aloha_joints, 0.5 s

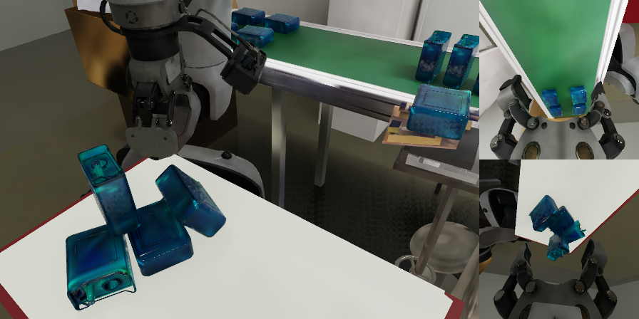R joints -59 44 43 -103 26 -25 65, 208 -579 239, 0 1 -100, 13 -99 -1, 104. L joints 142 0 -150 -125 -1 4 -84, 298 357 193, 6 -4 -100, -50 -87 0, 121. Camera 437 -924 501, -29 74 -61, 94 33 -5
[2.474, -0.006, -2.613, -2.180, -0.020, 0.062, -1.458, 1.00, -1.028, 0.775, 0.745, -1.802, 0.452, -0.434, 1.129, 0.87]

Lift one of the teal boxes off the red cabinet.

[2.474, -0.006, -2.613, -2.180, -0.020, 0.061, -1.458, 1.00, -0.923, 0.944, 0.531, -1.906, 0.587, -0.241, 1.088, 0.71]
